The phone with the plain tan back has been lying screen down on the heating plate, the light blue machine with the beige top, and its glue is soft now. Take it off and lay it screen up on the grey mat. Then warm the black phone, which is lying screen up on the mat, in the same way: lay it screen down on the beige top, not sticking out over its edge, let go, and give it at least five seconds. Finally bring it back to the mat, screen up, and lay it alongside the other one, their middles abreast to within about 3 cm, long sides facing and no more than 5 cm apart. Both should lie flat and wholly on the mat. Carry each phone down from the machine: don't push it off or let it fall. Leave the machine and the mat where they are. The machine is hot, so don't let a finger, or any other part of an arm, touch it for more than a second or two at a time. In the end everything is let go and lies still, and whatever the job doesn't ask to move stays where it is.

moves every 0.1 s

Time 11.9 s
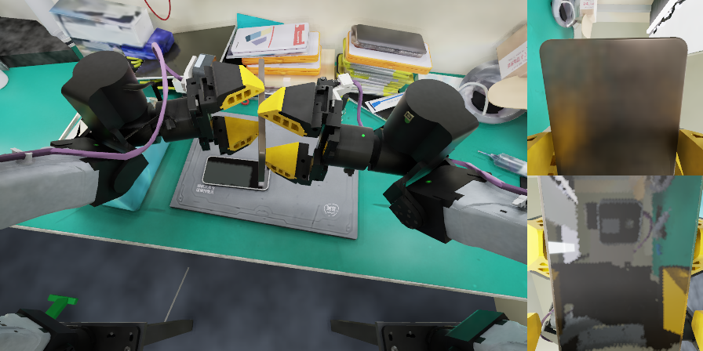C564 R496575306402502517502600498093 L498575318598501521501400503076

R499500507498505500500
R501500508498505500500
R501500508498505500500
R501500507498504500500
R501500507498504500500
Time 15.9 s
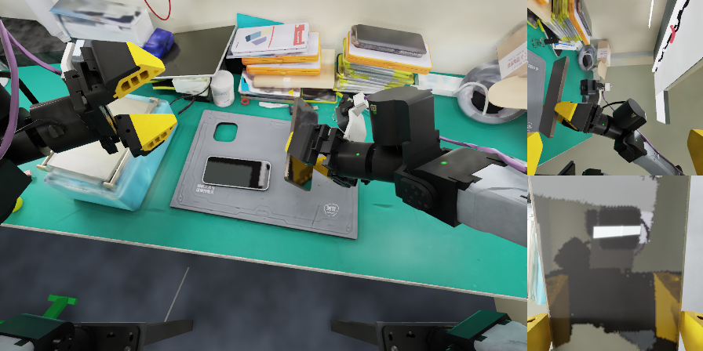C564 R515609317436563543570571500076 L467566315586512550515401499092

R519538500494506461490 L478527491488492507500
R521540497491506461490 L488525493490496505500
R523540495489507460490 L493519493492497503500
R523537493488506460490 L494515495494498502500
R524535492487506460490 L495513495495498501500
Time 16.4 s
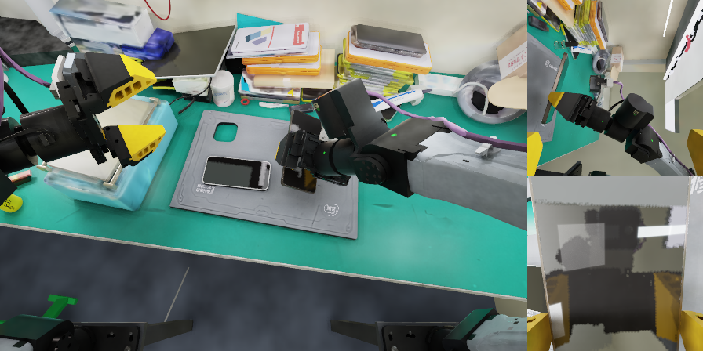C564 R517620320471586541592537489076 L464569314583519552519402506092

R525536490486505463490 L495511495496498501500
R526537488485504466490 L496510495496498501500
R525535485485503473490 L496510496496498501500
R523531484487502480490 L498508498497499501500
R520522483489502485490 L498506499
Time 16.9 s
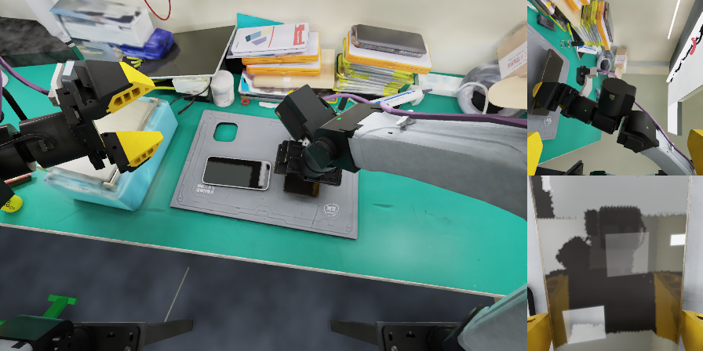C564 R520632321496595531598509484076 L462572313582521553520402509092

R517516485491501488490 L499503500
R514510487493501490490
R513507487494501491490
R513506487494501492490
R513506486494501492490
R513506486494501492490
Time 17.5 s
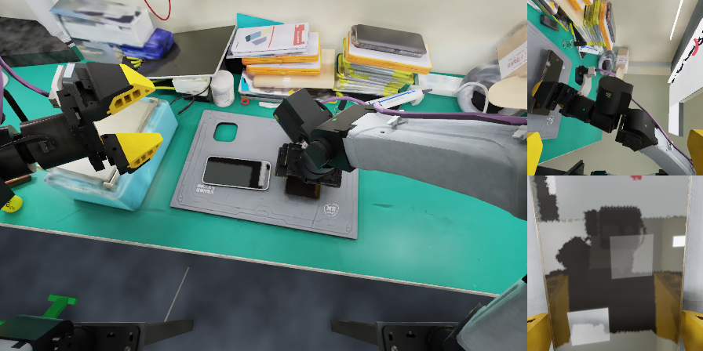C564 R521634321499596529598506484076 L462572313582522553520402509092

R513506486494501492490
R512506487494500493490
R509505488495500494490
R507503491496500495490
R504501494497500497490
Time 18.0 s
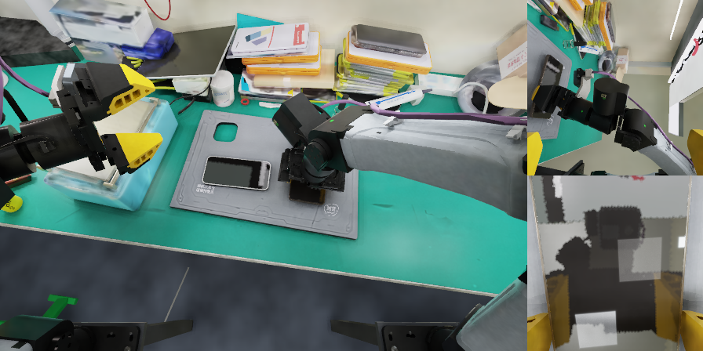C564 R524635318504597526599500483076 L462572313582522553520402509092

R502500497
hold
hold
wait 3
R500503501
R500506501
